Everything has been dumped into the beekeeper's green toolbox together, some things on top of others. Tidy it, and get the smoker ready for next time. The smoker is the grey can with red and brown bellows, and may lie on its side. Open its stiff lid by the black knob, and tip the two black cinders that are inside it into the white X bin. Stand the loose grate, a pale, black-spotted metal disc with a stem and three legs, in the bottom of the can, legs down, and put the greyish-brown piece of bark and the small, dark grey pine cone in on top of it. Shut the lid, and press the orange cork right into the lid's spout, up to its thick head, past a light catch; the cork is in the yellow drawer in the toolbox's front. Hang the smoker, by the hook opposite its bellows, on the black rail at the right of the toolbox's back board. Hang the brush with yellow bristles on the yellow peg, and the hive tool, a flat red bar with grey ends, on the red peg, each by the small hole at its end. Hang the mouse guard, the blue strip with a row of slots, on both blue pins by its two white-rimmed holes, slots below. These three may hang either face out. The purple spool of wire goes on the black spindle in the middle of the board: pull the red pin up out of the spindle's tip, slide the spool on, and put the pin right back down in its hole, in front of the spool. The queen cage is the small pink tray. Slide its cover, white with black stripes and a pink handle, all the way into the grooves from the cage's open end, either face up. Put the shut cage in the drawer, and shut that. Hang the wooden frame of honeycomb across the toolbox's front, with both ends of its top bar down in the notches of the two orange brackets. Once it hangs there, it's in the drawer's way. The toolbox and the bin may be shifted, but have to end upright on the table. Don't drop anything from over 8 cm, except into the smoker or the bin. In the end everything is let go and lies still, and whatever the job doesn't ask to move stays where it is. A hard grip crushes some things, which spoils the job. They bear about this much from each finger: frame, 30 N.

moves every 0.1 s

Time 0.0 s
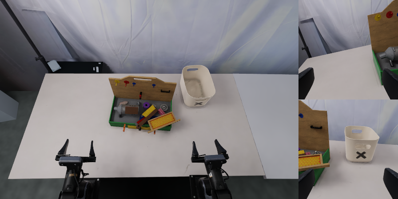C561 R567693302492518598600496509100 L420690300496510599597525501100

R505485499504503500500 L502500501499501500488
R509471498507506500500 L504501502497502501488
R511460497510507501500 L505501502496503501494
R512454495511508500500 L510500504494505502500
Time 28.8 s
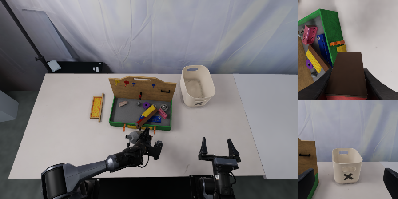C561 R573672300506501600600497494100 L497709307518585549470552420041

L499521488492504521490
L496522489492504521490
L492522491491504520490
L489522492491504520490
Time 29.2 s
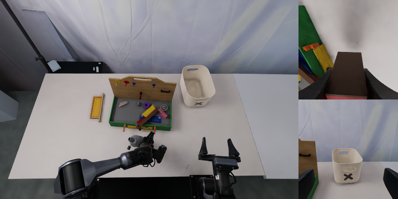C561 R573672300506501600600497494100 L496719302499593537458533416041

L486522493490503520490
L484520495490503520490
L488512498494502514490
L490510500495501511490
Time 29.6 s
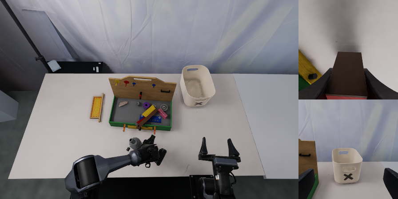C561 R573672300506501600600497494100 L492726299482595527450514415041

L491509502496500509490
L491509502496500509490
L493508502498500507490
L495506502499500504490
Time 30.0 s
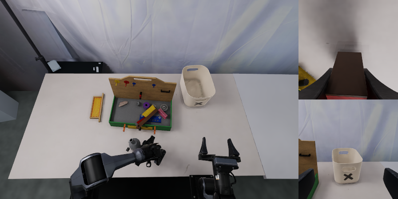C561 R573672300506501600600497494100 L490731299474594522450506414041

L497504503
L498504503501500502490
L498503504
L499504504
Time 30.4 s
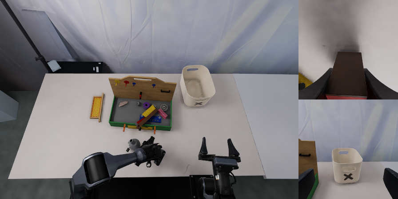C561 R573672300506501600600497494100 L490733298472594521450504414041

L499504504
L499502504
L499501504
L499501504
L499501504
L499501504
L499501504
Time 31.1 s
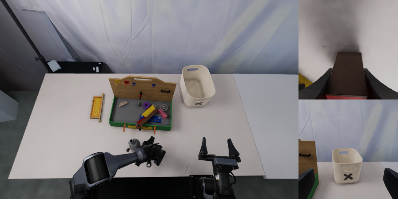C561 R573672300506501600600497494100 L490733299472594521450505414041

L499501503
L499501502
L499501501
L498501501
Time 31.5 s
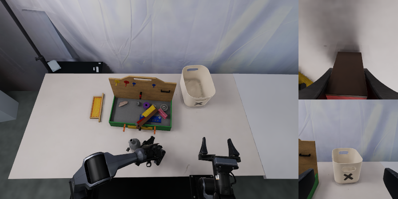C561 R573672300506501600600497494100 L490733299472593522449505414041

L498501501
hold
hold
hold
R498501501498498499460 L499501500499500501522
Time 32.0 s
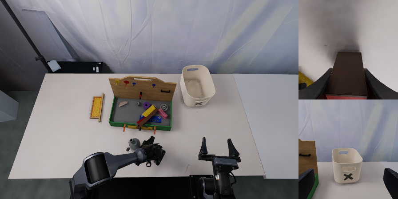C561 R573672300506501600600497494092 L490733299472593522449505414042

R495501503496497497460 L499501500499500501522
R489501506492493494460 L500496499500500500519
R484502509489490490470 L503491497
R479504510487487488483 L507480494500501497500
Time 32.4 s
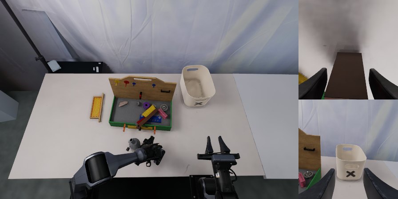C561 R569672302499509600599489502038 L489734300471593522449505414061

R477505511486486486495 L509469492501502494500
R476505511486485485500 L513460490502503490500
R476505511486485485500 L515456488502504488500
R476506510487485485500 L511457485501504487500
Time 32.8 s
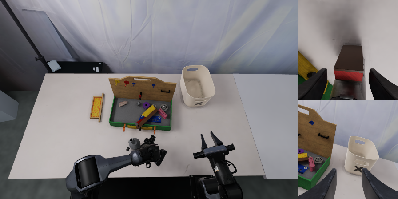C561 R562672306485525596595475521035 L492723298481594527448513416061

R476506510487485485500 L506460482501504486500
R477507509488485485500 L491469477499502486500
R478506509489485485500 L479478473498500486500
R484506506492488488500 L483486477497499488500
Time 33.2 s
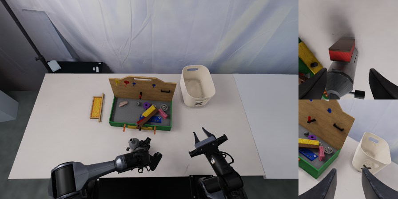C561 R554674309476539589585464539035 L487714292493596528448520417061

R484505505493489490500 L481491477497498488500
R483505504493489491500 L477494476497497487500
R483505505492489491500 L473496474497496486500
R482506505492488490500 L471498474497494485500
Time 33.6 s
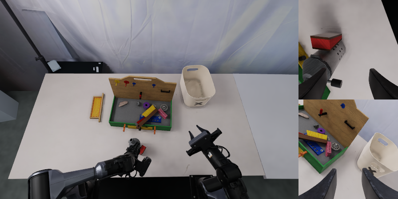C561 R549675311471549582575458551035 L477713286503596527453525415061

R481506505493487490500 L471499475497494484500
R482506504493487491500 L473500476497494484500
R480507505493486490500 L473504478498494484500
R477508506492485489500 L472507480498493483500
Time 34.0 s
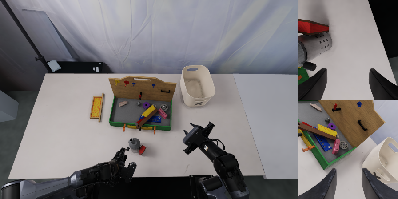C561 R543677314466558574561454564035 L465715279515595527463531412061

R481507504494488491500 L480505484498494486500
R480508504493486490500 L487504488498496489500
R478509506493484488500 L492502491499496491500
R474510508492481486500 L497500494499497493500
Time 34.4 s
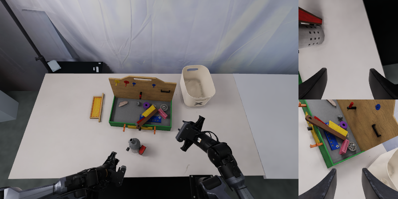C561 R537679317463567564545453576035 L458718275523593527470533411061

R472511508492480486500 L501497496499498495500
R472512507492480487500 L505495497499500496500
R471514507492479487500 L506495497499500496500
R471515507492479488500 L506495498499500496500
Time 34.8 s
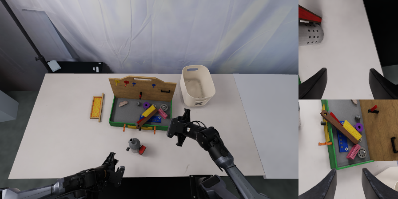C561 R527684322462579549519455587035 L458718275524593528471534410061

R471514508493478488500 L505495498499500496500
R471515508493478489500 L504496498
R471516508493478489500 L503497498
R471517508494478489500 L503498500
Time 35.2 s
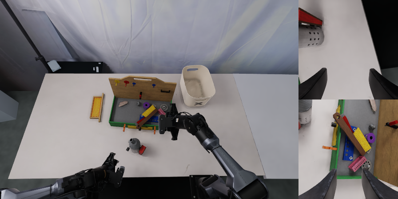C561 R518689326463586534492460591035 L458718274526593527472534410061

R472518508494477489500 L502498500
R472519508494476490500 L502498500
R472520508494476491500
R472521508495476491500
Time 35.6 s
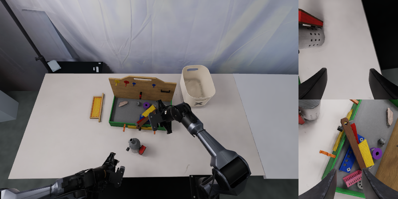C561 R509696332466592521465467588035 L459717274527593527472534410061

R473522509495476492500
R474522509496477493500
R477520507496478494500
R482515504497483495500
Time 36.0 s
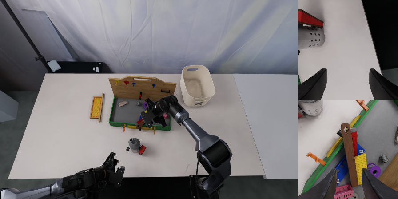C561 R500703337469595511443473577035 L459717274527593527472534410061

R486513500496487496500
R490512497496490497500
R492511496496491497500
R493509496497493498500
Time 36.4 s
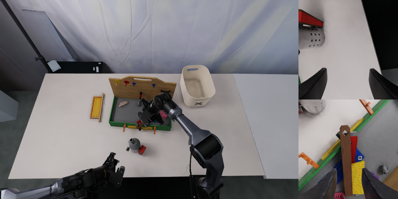C561 R497708339472596506434476571035 L459717274527593527472534410061

R493507495497494498500
R495504494497495499500
R496504493497496499500
R496505493497497498500
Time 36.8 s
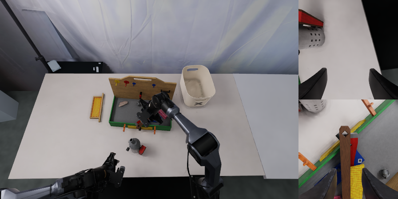C561 R496710339473596504431478569035 L459717274527593527472534410061

R496506493497497498500
R497505493497498499500
R498502493498498499500
R498500493
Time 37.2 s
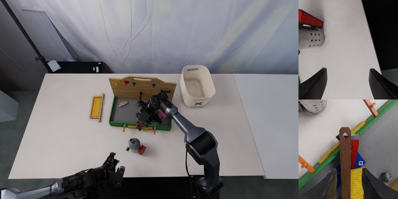C561 R495712339473596502430479569035 L459717274527593527472534410061

R499499493
R499499493
R499499493
R499499493
R500499494
R500499495
R501499497
R501499498
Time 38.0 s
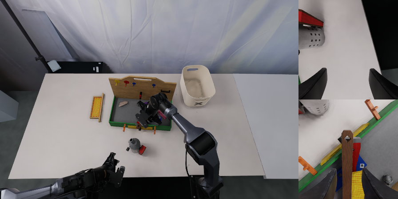C561 R494712338474597501429480568035 L459717274527593527472534410061

hold
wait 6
R499508501498500499500
R497516501496500499500
R498515501496500499500
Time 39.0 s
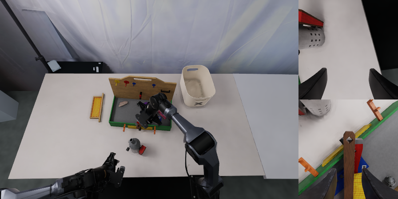C561 R494714337475597499429482568035 L459717274527593527472534410061

R496517502
R495516504
R495516504
R495513504
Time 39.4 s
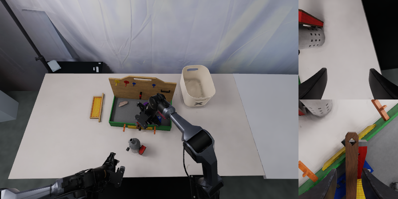C561 R494718337476597496429485569035 L459717274527593527472534410061

R495513503
R496513503
R496514502
R495515502
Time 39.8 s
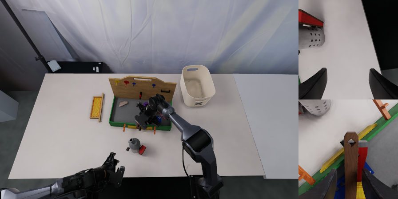C561 R493720337475597497429484569035 L459717274527593527472534410061

R495515502
R496513502
R497510502
R497507502
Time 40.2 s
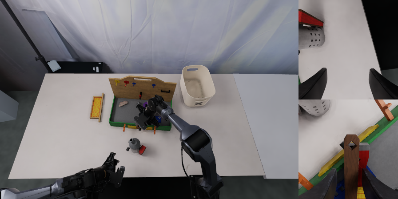C561 R493722337475597497429484569035 L459717274527593527472534410061

R498506503
R498506503
R498505502
R498502502
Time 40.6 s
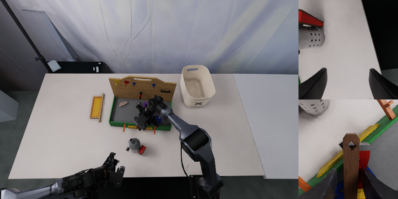C561 R492724337476597497429485569035 L459717274527593527472534410061

hold
hold
hold
hold
R500499501500500501465
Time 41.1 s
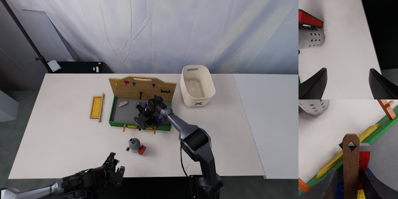C561 R492724337476597496429485569035 L459717274527593527472534410061

R500499501500500501465
R500499501500500501480
R500499501500500500481
R500500501500500500481
hold
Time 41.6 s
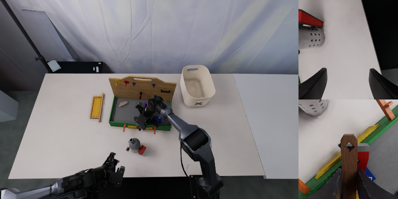C561 R492724337475597497429484568020 L459717274527593527472534410061

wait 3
R499495500
R498491500
R494479500501501501490
R491470499502501501490
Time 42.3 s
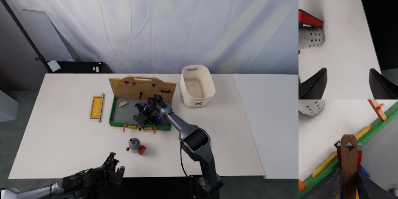C561 R490721339474596498429482568020 L459717274527593527472534410061

R488467499504505502490
R486466499506509503490
R484471501508514502490
R483477504509518502490
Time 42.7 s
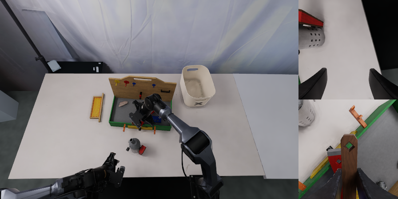C561 R486713338472596505437478575020 L459717274527593527472534410061

R483480507510521504490
R483481509511522505490
R484481510510523506490
R485483509509523507490
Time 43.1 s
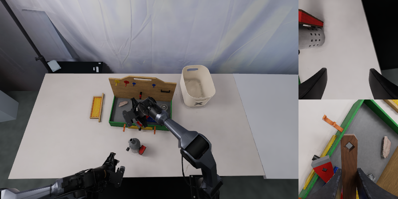C561 R479708341470593521458467585020 L459717274527593527472534410061

R485483509509522508490
R485482510510522509490
R485482510509522510490
R485481510509521511490
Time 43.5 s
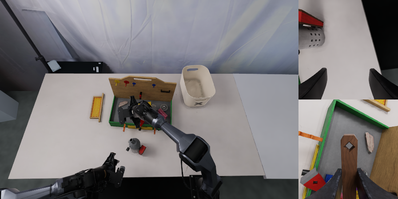C561 R474705344470588536483458589020 L459717274527593527472534410061

R485481511509520512490
R484480511509520513490
R484480511509520514490
R483480512509520515490
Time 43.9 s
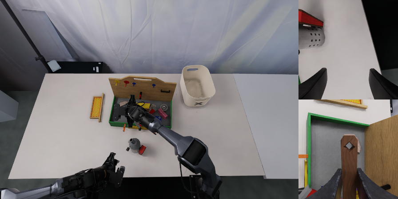C561 R470701347469581550510451586020 L459717274527593527472534410061

R483481512508519516490
R482483513508518516490
R483486513508518516490
R483486513508518516490
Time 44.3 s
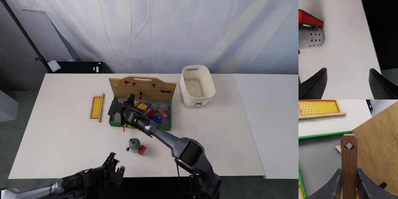C561 R465698351470572562537449577020 L459717274527593527472534410061

R484487512508517517490
R484488512508517517490
R485489512508517517490
R486489513508517517490
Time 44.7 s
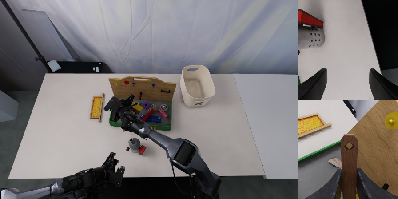C561 R461696355472563573561453564020 L459717274527593527472534410061

R488490512508517517490
R491491512508517516490
R494492511509517515490
R496491511510517515490
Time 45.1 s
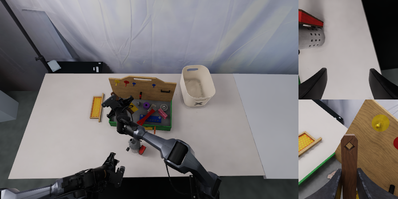C561 R458696359477553582579461547020 L459717274527593527472534410061

R497490510511517515490
R498489509512517516490
R499488507513517516490
R500488506513517516490
